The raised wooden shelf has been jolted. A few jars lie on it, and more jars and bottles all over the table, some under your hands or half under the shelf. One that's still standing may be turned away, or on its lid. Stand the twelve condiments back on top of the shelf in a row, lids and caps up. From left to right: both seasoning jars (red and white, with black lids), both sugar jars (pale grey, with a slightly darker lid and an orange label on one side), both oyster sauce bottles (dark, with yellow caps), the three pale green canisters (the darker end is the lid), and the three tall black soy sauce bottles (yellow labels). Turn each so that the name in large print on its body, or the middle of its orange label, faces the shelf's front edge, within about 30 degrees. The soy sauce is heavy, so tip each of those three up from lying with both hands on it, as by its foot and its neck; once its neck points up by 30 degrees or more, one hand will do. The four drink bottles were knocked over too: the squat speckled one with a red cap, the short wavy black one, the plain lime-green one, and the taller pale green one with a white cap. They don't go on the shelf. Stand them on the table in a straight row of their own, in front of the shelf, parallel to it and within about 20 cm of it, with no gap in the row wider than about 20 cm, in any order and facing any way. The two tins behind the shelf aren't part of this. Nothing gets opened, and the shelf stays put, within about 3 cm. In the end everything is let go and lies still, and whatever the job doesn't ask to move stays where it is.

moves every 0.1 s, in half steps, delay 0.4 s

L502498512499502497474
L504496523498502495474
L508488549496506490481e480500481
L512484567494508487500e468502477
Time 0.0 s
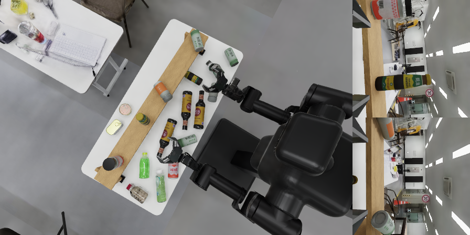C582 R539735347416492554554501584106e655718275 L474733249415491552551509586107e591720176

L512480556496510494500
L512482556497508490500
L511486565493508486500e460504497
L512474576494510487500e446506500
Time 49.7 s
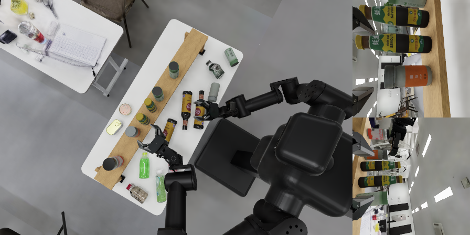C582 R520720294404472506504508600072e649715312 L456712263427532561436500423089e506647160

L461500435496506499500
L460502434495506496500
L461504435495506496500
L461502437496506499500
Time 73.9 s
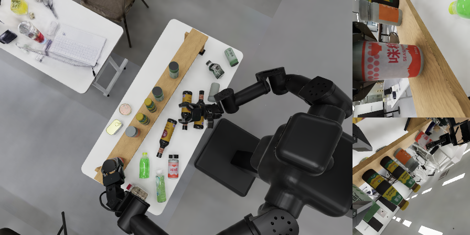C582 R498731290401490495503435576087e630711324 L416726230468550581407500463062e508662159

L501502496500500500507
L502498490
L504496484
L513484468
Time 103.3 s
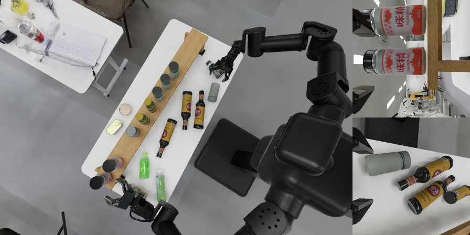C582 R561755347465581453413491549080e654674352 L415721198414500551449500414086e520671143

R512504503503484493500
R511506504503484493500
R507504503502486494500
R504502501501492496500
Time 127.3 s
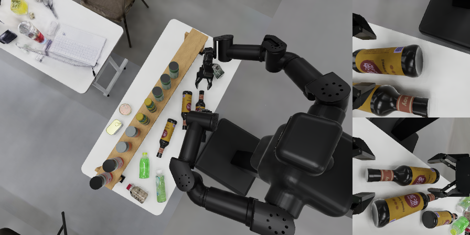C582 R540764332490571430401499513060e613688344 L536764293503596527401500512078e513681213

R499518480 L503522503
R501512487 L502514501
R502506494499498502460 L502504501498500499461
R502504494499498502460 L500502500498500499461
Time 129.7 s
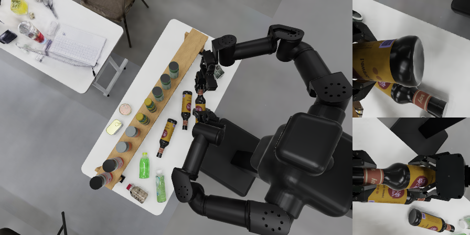C582 R533743324489590458402483491030e623676353 L533755300481581556402483490062e514689199

R484426496532482513490 L492446520535484514490
R484428496531482515490 L492446520533484513490
R484430496533482515490 L489448522533484513490
R485430494533482513490 L491446522534484512490
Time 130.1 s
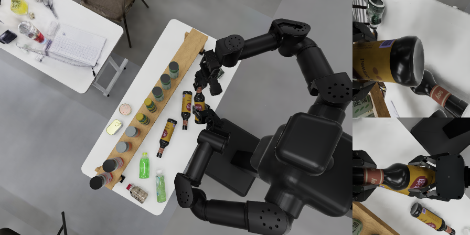C582 R529729325483596479406477474030e622670356 L530746305466562570406478474062e516694192

R485430494535484514490 L488446523534484512490
R486432492535484516490 L486446524533486513490
R488432493533482515490 L486444524535484514490
R489432491533482513490 L487442523535484514490
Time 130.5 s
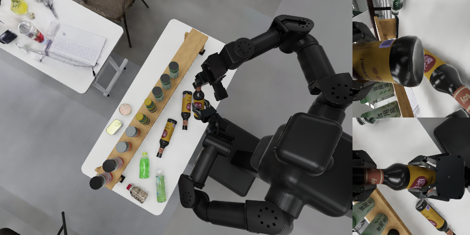C582 R526715324474597499413476457030e620664357 L527736308451540578413476457062e520698190

R489434489533482513490 L487442523533484513490
R489434489533482515490 L484440524533484513490
R490442492531486515490 L487446523532486513490
R490448492527486513490 L485450520528488511490
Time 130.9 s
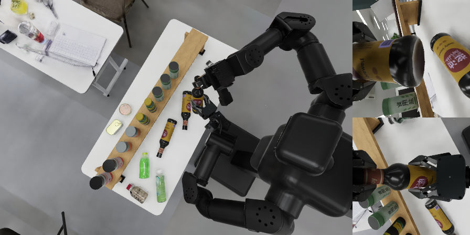C582 R524701323463591519421480442030e617660357 L524726313439515578421480442062e525703192

R494462493519490507490 L490462513519492507490
R497474497511494504490e495468502 L496472511513496505490
R497486497506496502490e499474502 L498484506507498503490e511506504
R499490497 L500488504
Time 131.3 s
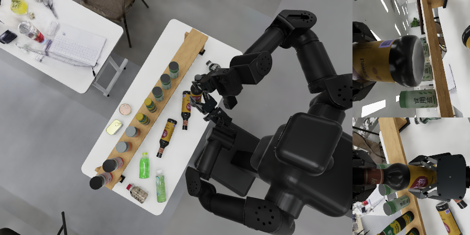C582 R522690321452581533430488430030e614655357 L520716317430492571430488430062e529706197

R499494497 L501490503
R499494497 L501490503
R499494497 L501490503
R499494497 L501490503
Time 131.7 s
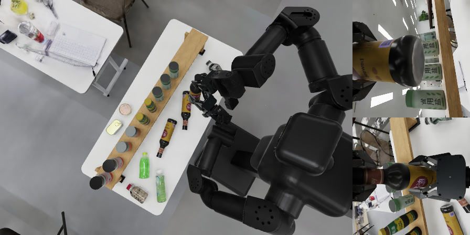C582 R521686321449578537433491427030e613651357 L519712318428485568433491426062e531707200

R501496498 L501492503
L501494503
L501496503
L501496503
L501496503
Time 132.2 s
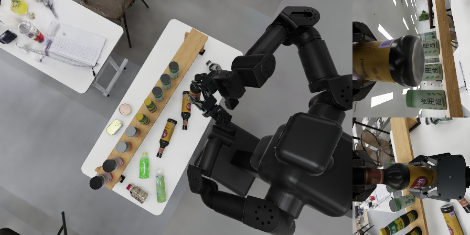C582 R521686321449578537433491426030e613651357 L519712318428485568433491426062e531707200

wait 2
L501500498500500500524
R500500500 L501502496498502499524
L500506496498500499519
R498496506 L491516490496496500505
R498496506e502478501 L497520486
R499496504e504474501 L504520480
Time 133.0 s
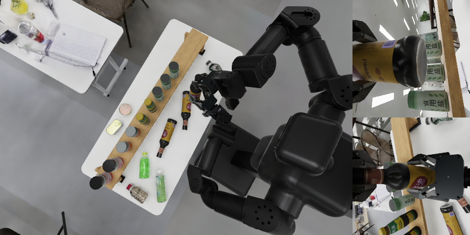C582 R521686320449578537434491426030e613651357 L520710319429484568432491427073e531707200

R500494517502498501490 L521526463
R503498525 L535530450
R507498546499494502490 L546534445
R508494561501488503490 L548532444
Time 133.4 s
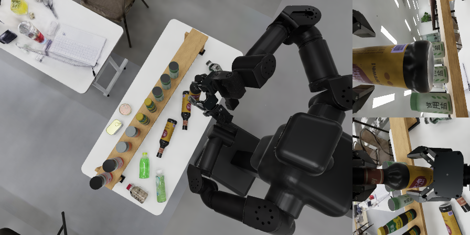C582 R521686320449578536434491426030e613650357 L521709318429483569432491427084e531707199

R510494560502494501490 L538530453
R510492562501494503490 L516526472
R511494565499488502490 L499520487
R513494581501490503490 L493518491
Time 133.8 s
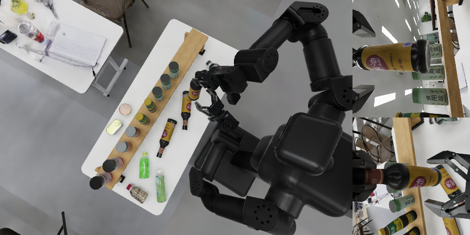C582 R522686325446577533439491422030e619648359 L529711310429483568432491427084e533709195

R505492552 L495518491
R507492548499496502490 L495518491
R507494557499488502490 L493518491
R513490581501490503490 L495514491e491494501
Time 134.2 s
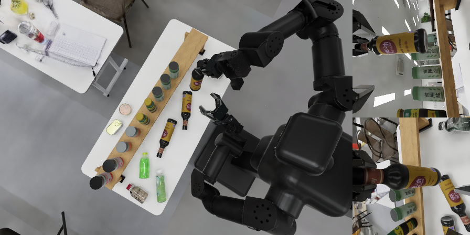C582 R524686338443577529446492416030e629646360 L533712306429483569432491428084e534710192

R508490551 L498510495e490492503
R505490545499494504490
R506492554499486504490
R511490580501492503490
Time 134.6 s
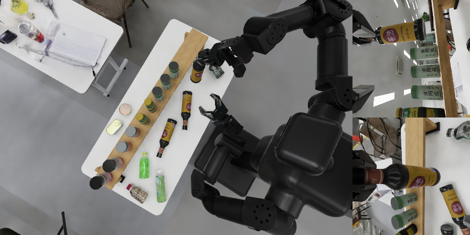C582 R526686349441576526453493412030e636645360 L533714306428485568432491427084e534710192

R507488548
R505488541499494504490
R504490553499486504490
R510488577500490504490
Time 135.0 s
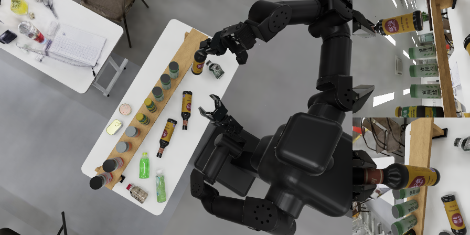C582 R528686360438576521461494408030e640644360 L533714305428485568433490427084e533709192

R505486545499496504490
R504486538499494504490
R503488553499486504490
R508486572500488504490
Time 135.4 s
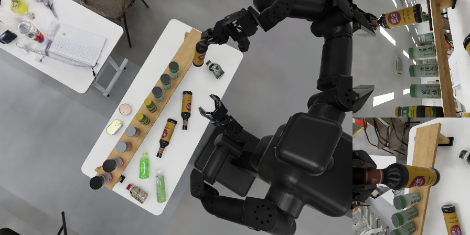C582 R530686372436575517468495405030e642643360 L533714305428485568433490427084e533709192

R501486539498494506490e498504499
R501486535498492506490e496506500 Le491494505
R502492548499484504490 Le491494505
R508494566501488503490
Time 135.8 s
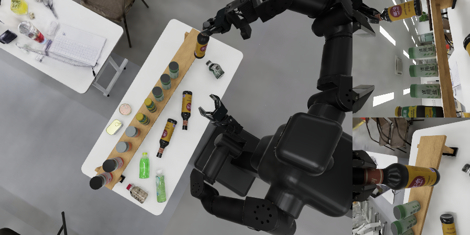C582 R532685384435575513475496403030e642642360 L533715305428485568433490427084e532709192

R502496564500482504490
R494496558500474506490
R494496536500484504490
R487504521500480504490
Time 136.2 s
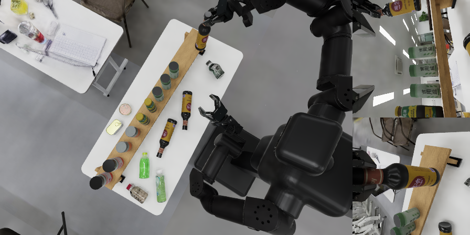C582 R535685395434574509483496402030e641643360 L533715305428485568433490427084e532708193

R479510515501466507490
R481522516503470503490
R486528507501478503490
R486520498501482503490
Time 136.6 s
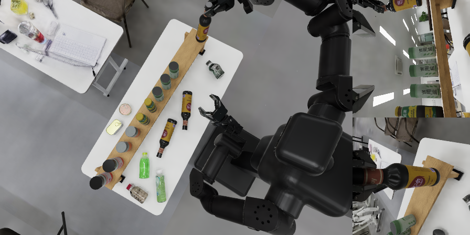C582 R535686406432573500497497400030e638643360 L533715305428485568433490427084e532708193

R490514498499488502490
R493512497499494502490
R493510495
R495510496499494502490
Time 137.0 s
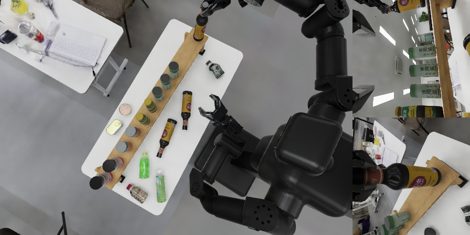C582 R532690409431572489515499401030e633645360 L533715305428485568433490427084e532708193

R493508495499494502490
R495508496
R495504496
R497502497
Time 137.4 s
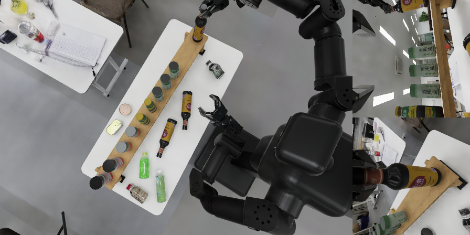C582 R531694409431572487518499402030e631646360 L533715305428485568433490427084e532708193

hold
hold
hold
hold
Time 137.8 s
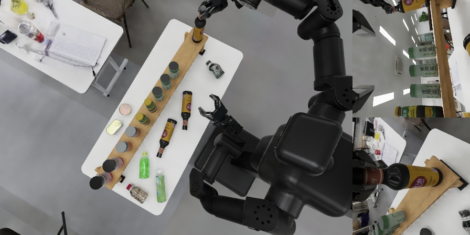C582 R530695409431571486520500402030e630647360 L533715305428485568433490427084e532708193

hold
hold
hold
R500500500500498500527 L496506494498502499475
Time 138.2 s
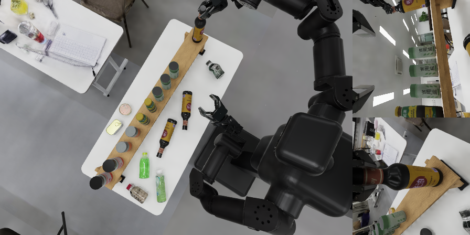C582 R530695409431571486520500402030e630647360 L533715305428485568433490427084e532708193

R499498502500500500527 L493514486494506498475
R501498503500502500522 L483530467489510496483
R504500501500502500506 L477540454485512494500
L483532463488508497500
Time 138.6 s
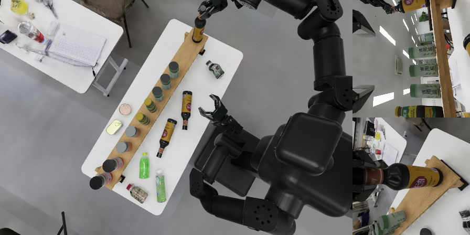C582 R530695409431571485521500402032e630647360 L533715305428485568432490427081e531708192

R506498502 L484530464488510497500
R507494503 L483538457485514494500
R509490504 L473544448483512495500
R517480505 L477544450483514495500
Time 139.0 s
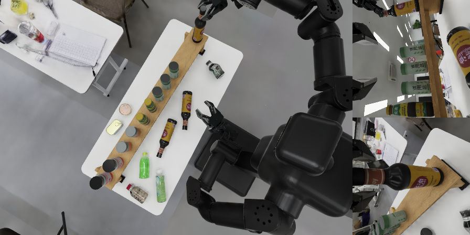C582 R530695409431571485520500402055e630647360 L529721299433493574428487432060e527705183

R526472506 L475544449483514495500
R527468507 L476542452483514495500
R530460501503496499500 L478540452481516493500
R531452497505492498500 L477542450478518491500
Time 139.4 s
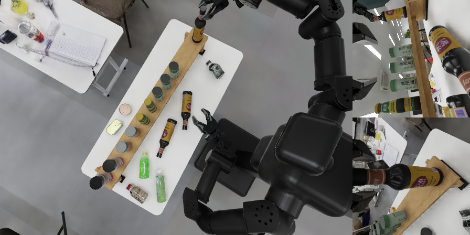C582 R531694409431571485520499402055e631646360 L526730290440504580421483441060e524699173

R522462498505496498500 L481528462484512496500
R511468483508490497530 L483524467482514497500e500470461
R506466464514480493530 L485534462475520492500
R496480445516476491520 L475534455473518491500
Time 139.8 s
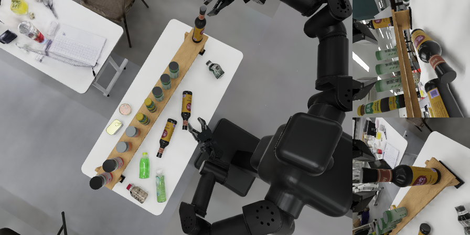C582 R537687410432572485522500403055e635644360 L521740280451519585413480454060e521691161

R490500434516474491506 L478530463475520492500
R495508455509484493500 L487514480486512497500
R497520460508488497500 L489508485487510499500
R496532451510484496500 L496514483483516495500
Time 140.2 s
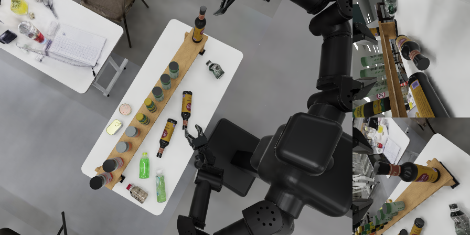C582 R539680404436575484532507406082e639641360 L518747272463535586407479469060e520684153

R496542440511482494500 L489512480483514495500
R493542441511484494500 L491508485483514495500
R494544439510484491500 L495504491483514495500
R494546439510484491500 L492500493483514495500
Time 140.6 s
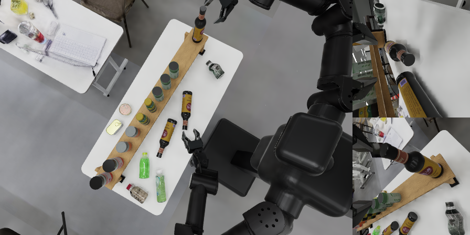C582 R537682394441579482544513411085e641641360 L516752268474548584404479483060e519678150

R496530462506490496500 L495498496490508498500
R496530462506490496500 L493498497490508498500
R494536450510486496500 L499506493485514494500
R493544437509482493500 L493502495484514496500
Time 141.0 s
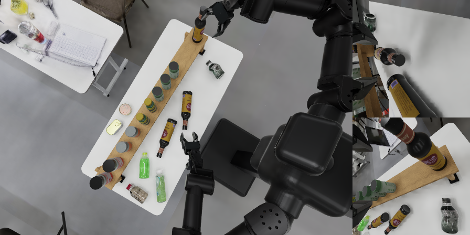C582 R535690382447583482555518418085e642642360 L515755265486560579402482496060e517674149

R497530460505490493500 L493500497490508498500
R496530462507490494500 L495496502
R493536452510486496500
R492544434511482494500e482518501
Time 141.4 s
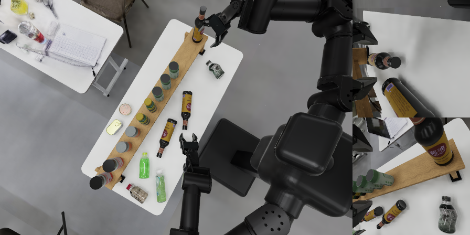C582 R534696372451585483563521425085e641643360 L515756263495568573401486506060e515672150

R497530460506490496500e487516501
R496530457504488495500
R492536449509486495500
R490544434509482493500
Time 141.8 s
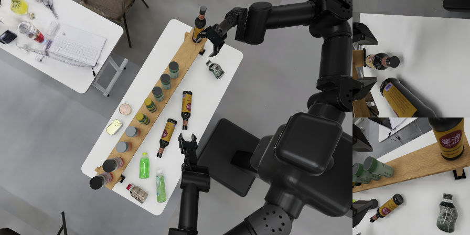C582 R532702363456588485570523432085e639644360 L514756263496570571401487508060e514671151

R497530460506490496500
R496530462506490496500
R493540454509488495500
R490550438509484493500
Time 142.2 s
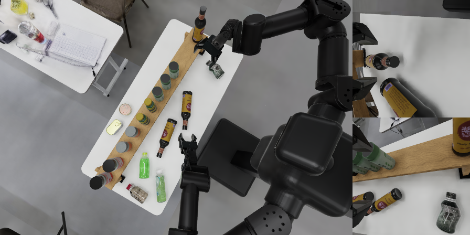C582 R530708354460590486576525440085e635646360 L514756263497570571401487508060e514671151

R496532462506490496500
R496534462506490496500
R491544458509488495500
R490554440507484492500
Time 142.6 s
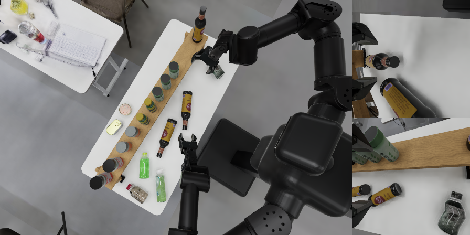C582 R529715345463592488582526448085e629648360 L514756263497570571401487508060e514671151

R495534464504490495500
R495534464503490497500
R490544460508488497500
R491556447509486493500
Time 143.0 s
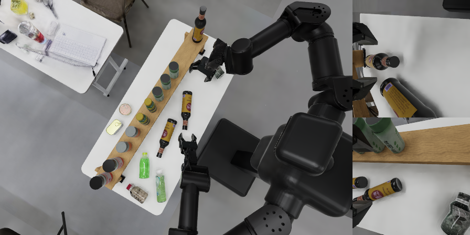C582 R527723337467594490586526456085e623650359 L514756263497570571401487508060e514671151

R496536466506492496500
R494536465505492498500
R490546460508490497500
R490556444507486492500
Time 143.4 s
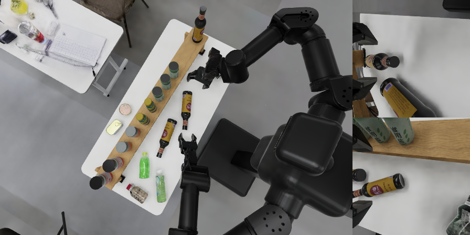C582 R525730329470595492590525465085e615652358 L514756263497570571401487508060e514671151

R494534465504492495500
R494534467506492496500
R490544460508488497500e450504474
R491550447507486494500e444504469
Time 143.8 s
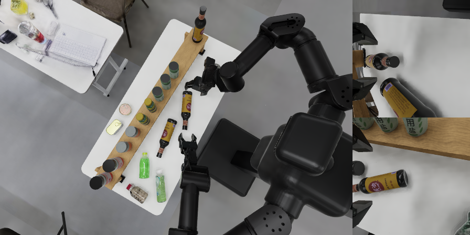C582 R523738321473596495593524472085e607655354 L514756263497570571401487508060e514671151

R495532470506492496500
R494526478505494498500
R496528477505492498500
R495526474505492498500
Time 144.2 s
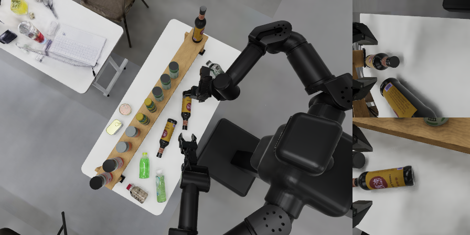C582 R521747312476597497595523480085e598658350 L514756263497570571401487508060e514671151

R497522480503496497500e473498481
R498518484503496499500e476494484
R496512490
R497510492503496499500
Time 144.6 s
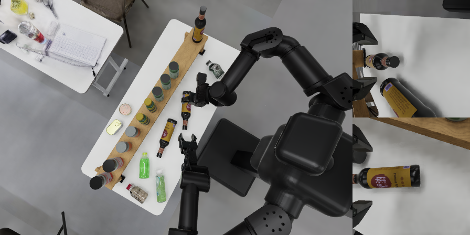C582 R519752307478598500597522486085e591659346 L514756263497570571401487508060e514671151

R497512490
R498512488
R500514489503498499500
R500508494
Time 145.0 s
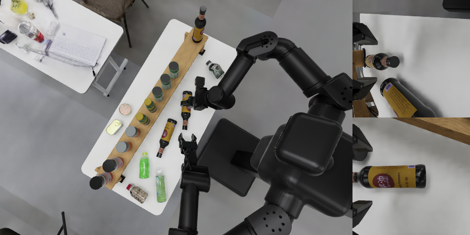C582 R518755304479598501597521489085e587659343 L514756263497570571401487508060e514671151

R501504496
hold
hold
hold
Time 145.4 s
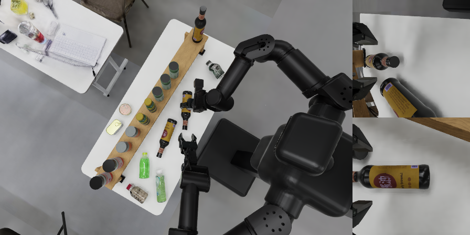C582 R518757302479598502597521491085e585660341 L514756263497570571401487508060e514671151

R501506509 L500504504500500504500
R500510515 L501508509501500507500
R500522526 L505524519502500512500
R499532530 L506534528500500517500
R496548526 L508542538499502513500
R493558519e491518485 L504548543501502509500
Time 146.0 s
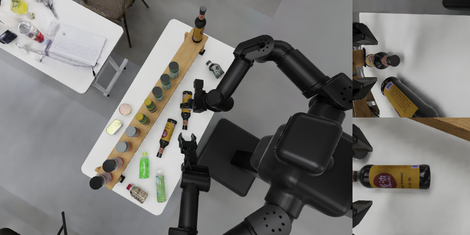C582 R518757302479598502597521492085e585660340 L514756264495570572402484508060e514672153

R493558506e484518481 L499548540
R492552503 L500544539
R496544500 L496536531
R498536499 L498528525
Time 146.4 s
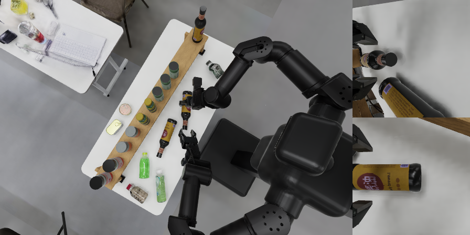C582 R516765307479598502597521491085e586663340 L513762271488568572404474509060e513677160

R496522499 L500516517
R498514499 L500508511
R500506500498500499460 L500504504502500501460
R501502498498500499460 L502502501500500500460
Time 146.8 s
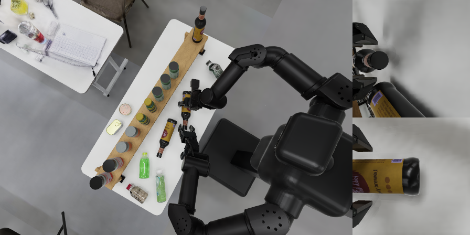C582 R515774308479598502597521491085e584667337 L513771278487568572404473509060e513683168

R500500500500500500463 L503502499500500500461
R502502501500500500476 L500500500499500502479
R502502501500500500476 L500500500499500502480
R502500501500500500476 L500500500500500500480
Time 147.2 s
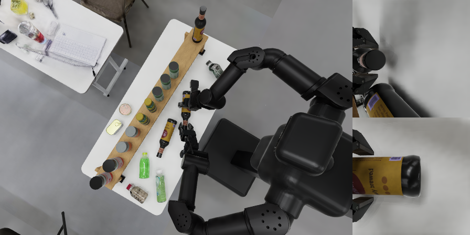C582 R514777308479598502597521491069e583669335 L513772280487568572404473509039e513685170

R502494501 L500494500
R502488501 L500488500
R500470500 L498470499
R497454501 L493454501
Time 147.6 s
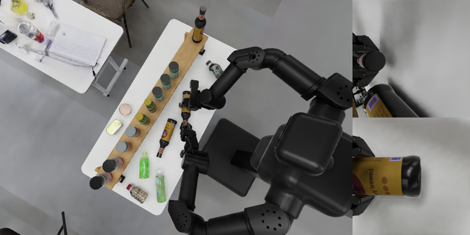C582 R514777308479598502597521491062e583669336 L513772280487568572404473509030e513685170

R495442507493504506490 L489436506495502507490
R496436509488508508490 L489426511489506511490
R499434513481512514490e546464547 L488414519483512515490
R500432517475516518490 L486408524479514520490
